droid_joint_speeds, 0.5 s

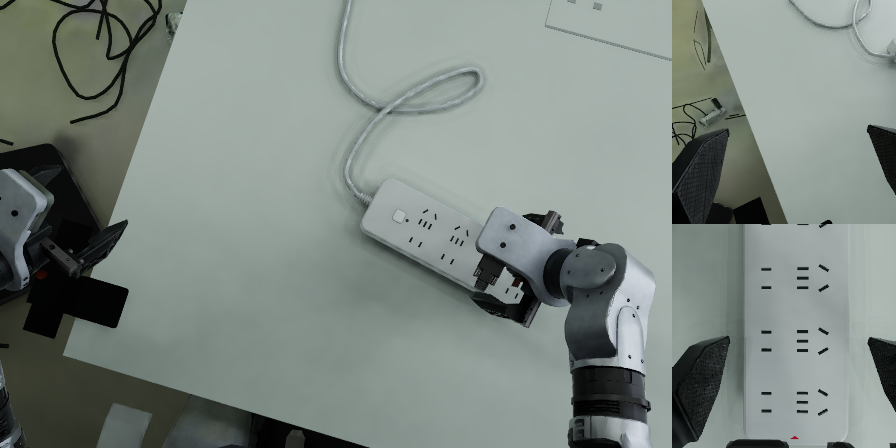R joints -41 -35 26 31 -9 14 67, 306 -135 44, 11 50 -86, 98 -22 0, 82. L joints 5 27 43 -28 4 50 -72, 233 272 155, 75 -33 -57, -38 -92 3, 82. Camera 140 -5 915, 18 5 -98, 29 -96 0

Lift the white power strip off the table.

[-0.03, 0.06, 0.02, 0.22, -0.02, -0.16, -0.06, 0.00, 0.00, 0.00, 0.00, 0.00, 0.00, 0.00, 0.00, 0.00]
